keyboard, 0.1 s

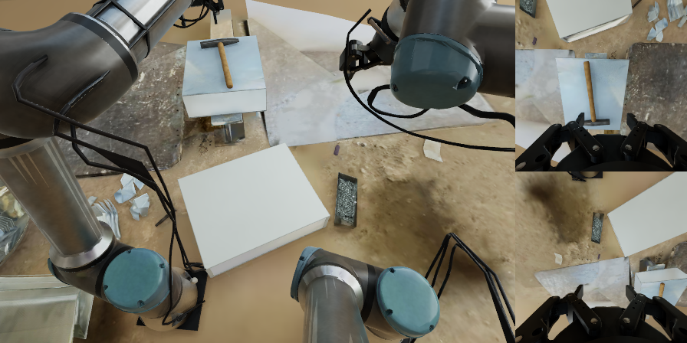R 221 333 468, 6 87 48, -100 1 10, 87. L -182 379 812, -3 96 28, -99 1 -12, 87. Camera 766, -3 81 58, 100 3 0

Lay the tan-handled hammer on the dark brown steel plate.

L> d6 f18 w18 k1 q1
